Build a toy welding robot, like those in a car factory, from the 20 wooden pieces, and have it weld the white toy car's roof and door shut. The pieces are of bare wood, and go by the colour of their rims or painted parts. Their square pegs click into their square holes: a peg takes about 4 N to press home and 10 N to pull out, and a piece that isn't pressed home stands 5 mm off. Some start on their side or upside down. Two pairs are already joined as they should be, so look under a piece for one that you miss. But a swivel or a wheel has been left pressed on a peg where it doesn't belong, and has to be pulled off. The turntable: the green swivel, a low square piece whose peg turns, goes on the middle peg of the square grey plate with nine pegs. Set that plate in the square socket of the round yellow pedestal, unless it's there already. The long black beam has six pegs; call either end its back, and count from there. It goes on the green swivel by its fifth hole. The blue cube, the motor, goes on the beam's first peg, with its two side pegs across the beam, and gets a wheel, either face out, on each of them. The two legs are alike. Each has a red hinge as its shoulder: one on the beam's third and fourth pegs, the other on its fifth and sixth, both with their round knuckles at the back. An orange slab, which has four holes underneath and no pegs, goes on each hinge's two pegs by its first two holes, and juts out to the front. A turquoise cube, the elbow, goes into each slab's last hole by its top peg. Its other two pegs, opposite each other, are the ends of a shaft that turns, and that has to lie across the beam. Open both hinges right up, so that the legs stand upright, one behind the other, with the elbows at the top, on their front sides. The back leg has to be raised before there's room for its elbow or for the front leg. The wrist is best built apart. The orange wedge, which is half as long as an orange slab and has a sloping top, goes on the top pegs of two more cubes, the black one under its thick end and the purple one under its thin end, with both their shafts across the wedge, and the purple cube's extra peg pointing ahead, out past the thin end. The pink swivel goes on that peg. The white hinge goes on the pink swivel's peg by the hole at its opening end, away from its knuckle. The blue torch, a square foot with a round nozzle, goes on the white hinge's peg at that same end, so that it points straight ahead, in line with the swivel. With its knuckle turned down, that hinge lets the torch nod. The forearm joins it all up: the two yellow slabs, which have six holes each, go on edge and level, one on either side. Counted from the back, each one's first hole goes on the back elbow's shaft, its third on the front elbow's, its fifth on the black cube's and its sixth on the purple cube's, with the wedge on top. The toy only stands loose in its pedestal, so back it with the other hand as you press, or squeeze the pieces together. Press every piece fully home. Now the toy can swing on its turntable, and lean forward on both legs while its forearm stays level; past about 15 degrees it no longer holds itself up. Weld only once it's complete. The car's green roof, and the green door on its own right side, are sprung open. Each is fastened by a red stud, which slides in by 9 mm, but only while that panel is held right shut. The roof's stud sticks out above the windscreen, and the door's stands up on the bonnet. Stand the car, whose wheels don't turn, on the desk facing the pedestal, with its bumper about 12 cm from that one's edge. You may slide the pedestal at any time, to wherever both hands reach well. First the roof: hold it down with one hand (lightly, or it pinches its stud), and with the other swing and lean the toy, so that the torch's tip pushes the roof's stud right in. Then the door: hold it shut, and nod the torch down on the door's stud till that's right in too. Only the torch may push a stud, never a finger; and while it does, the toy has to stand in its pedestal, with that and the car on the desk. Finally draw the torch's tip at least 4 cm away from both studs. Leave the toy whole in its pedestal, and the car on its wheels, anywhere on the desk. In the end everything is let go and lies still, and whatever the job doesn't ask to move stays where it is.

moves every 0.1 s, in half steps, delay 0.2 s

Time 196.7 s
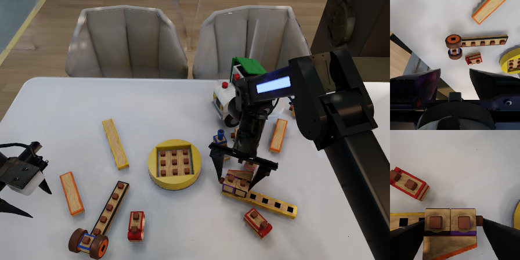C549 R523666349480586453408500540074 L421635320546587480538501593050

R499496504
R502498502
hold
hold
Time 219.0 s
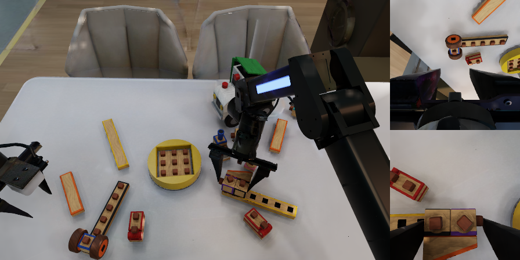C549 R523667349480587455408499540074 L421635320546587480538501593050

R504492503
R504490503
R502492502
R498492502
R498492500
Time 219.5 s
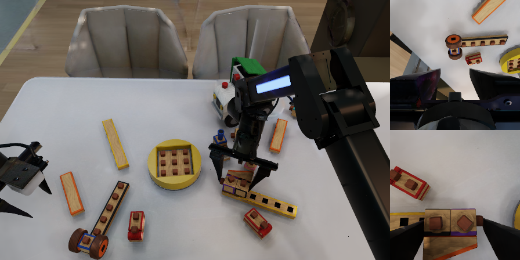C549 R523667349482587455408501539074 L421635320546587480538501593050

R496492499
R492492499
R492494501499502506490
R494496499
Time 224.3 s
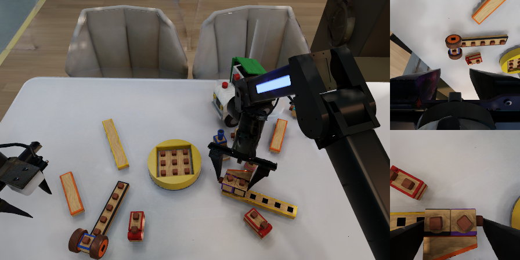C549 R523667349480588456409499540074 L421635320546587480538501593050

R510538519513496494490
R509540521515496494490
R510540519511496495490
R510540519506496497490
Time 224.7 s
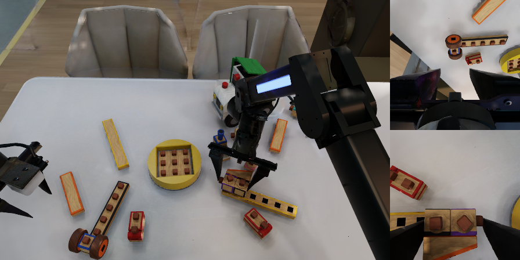C549 R523667349480588456409499541074 L421635320546587480538501593050

R510540519508496497490
R510540519513494496490
R510540519521494491490
R510538519528494488490
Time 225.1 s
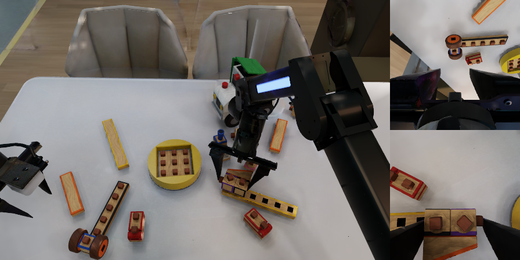C549 R523667350479586454409500542074 L421635320546587480538501593050

R510540519526494489490
R509538521519494490490
R509538521517494492490
R509538521517494492490
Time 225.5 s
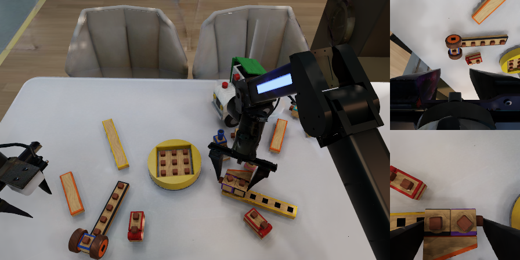C549 R523667349480589459409499542074 L421635320546587480538501593050

R509538521517494492490
R509538521515494492490
R509538521515494492490
R511538522515494492490
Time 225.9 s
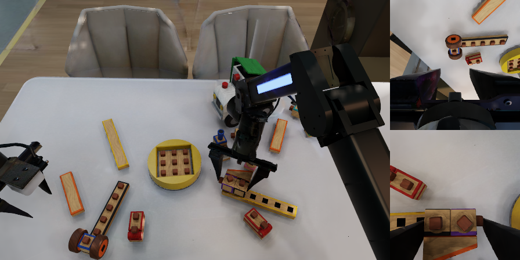C549 R523667349480589459409499542074 L421635320546587480538501593050

R509538521515494492490
R509538521515494492490
R509538521515494492490
R509538521515494492490
R509538521515494492490
R509538521517494492490
R509538521517494492490
R500500500500500500490
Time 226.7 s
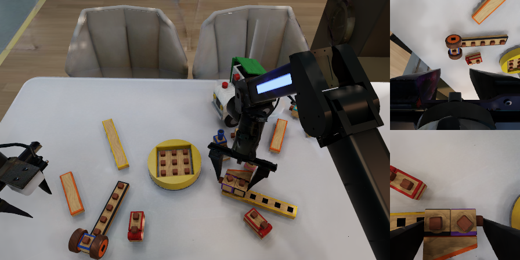C549 R523667349480589459409499542074 L421635320546587480538501593050

hold
hold
hold
hold
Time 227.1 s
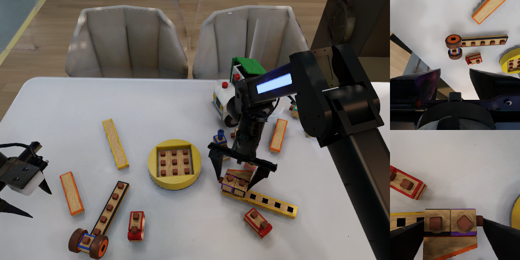C549 R523667349480589459409499542074 L421635320546587480538501593050

hold
R500504498
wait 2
R502510502502498498490
R505518507
R507524509504496499490
R508530513508494497490
R510536515511494495490
R511542520513492494490
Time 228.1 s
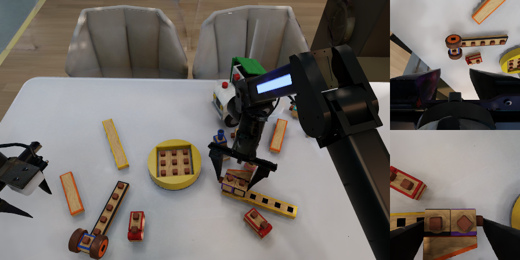C549 R523667349480588458409499542074 L421635320546587480538501593050

R515548524515492494490
R517554526517492492490
R518560531519492492490
R520566535521490491490
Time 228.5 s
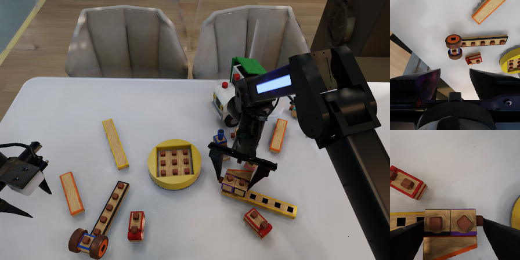C549 R523667349480588457409499541074 L421635320546587480538501593050

R520566535517490492490
R520562535517490494490
R518562535519492492490
R518562535521492493490
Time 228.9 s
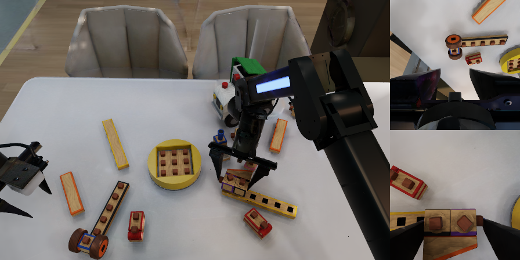C549 R523667350479586454409500541074 L421635320546587480538501593050

R518562535530492490490
R520560535538492485490
R520562535536490485490
R517562537530490486490
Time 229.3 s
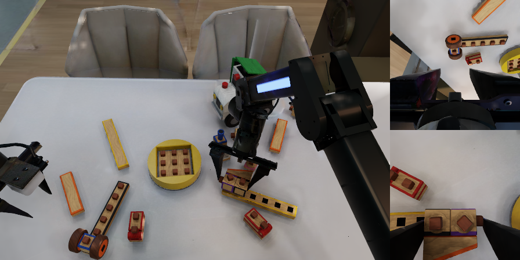C549 R523667350479587455409499541074 L421635320546587480538501593050

R517560537521492491490
R517562537517492492490
R517560537519492492490
R518562535523492491490
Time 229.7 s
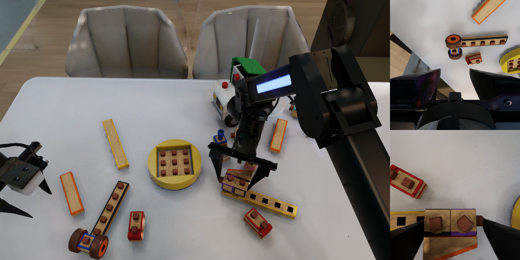C549 R523667349480588457408499540074 L421635320546587480538501593050

R510532517515496494490
R502502500504500499490
R503496496
R503488496
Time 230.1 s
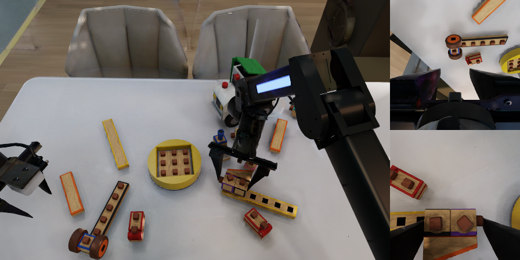C549 R523667350480587456409499541074 L421635320546587480538501593050

R504490497
R503490496
R500490498
R500492498
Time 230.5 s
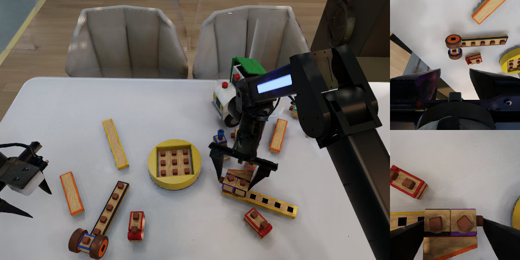C549 R523667349480588457409499541074 L421635320546587480538501593050

R500490498
R500490498
R500492498
R496492499
R496492499
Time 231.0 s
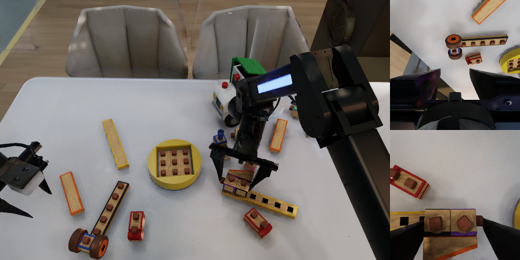C549 R524667349481588457409500540074 L421635320546587480538501593050

R494492499
R492494501
R492496501
R494496499
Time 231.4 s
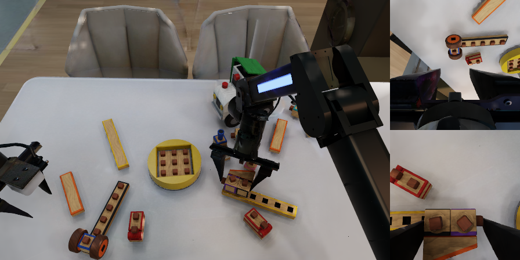C549 R524666349483588457408501540074 L421635320546587480538501593050

R496498499
hold
hold
hold
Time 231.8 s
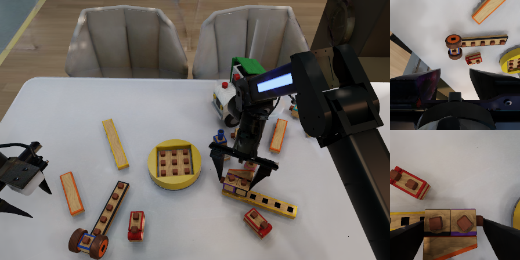C549 R524666349481588457408500540074 L421635320546587480538501593050

R500496500
R500490500
R500492500
R500496498
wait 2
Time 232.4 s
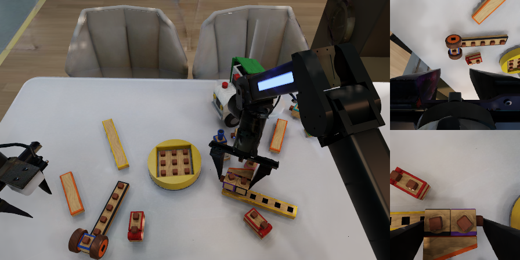C549 R523665349481588457408500540074 L421635320546587480538501593050

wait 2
R500504502
R500508502
R500512502
R500518500500500498490
R502520500
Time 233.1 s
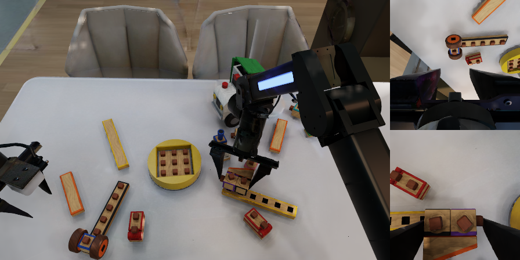C549 R523665349481588457408500540074 L421635320546587480538501593050

R502520502
R502516502
R502510502
R502510502
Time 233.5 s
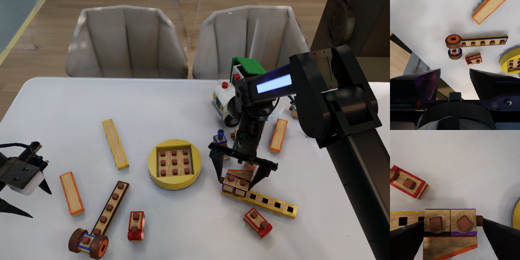C549 R523667349481588457408500540074 L421635320546587480538501593050

R504510501
R504510499
R504510501
R502508500
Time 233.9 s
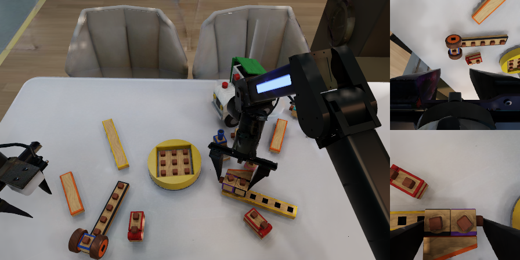C549 R523667349481588457408500540074 L421635320546587480538501593050

R502508500
R504508501
R504508501
R504506501
R504506501
